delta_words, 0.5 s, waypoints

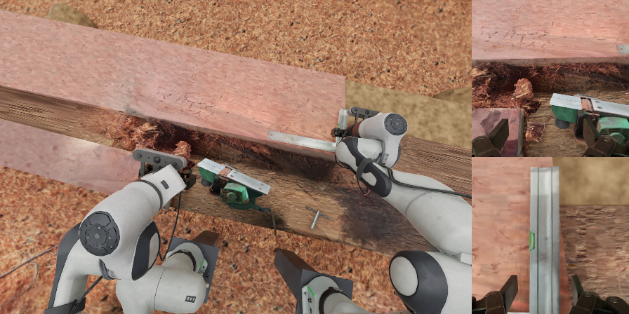R 485 951 310, 4 98 21, 98 1 -21, 65. L -184 673 114, 11 88 45, 97 0 -23, 88. Camera 1053, 0 98 22, 100 0 0

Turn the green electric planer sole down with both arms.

R left 15 up 67 near 17 ccw 3 tipright 2 open 1 L left 9 down 16 away 9 cw 2 tipright 3
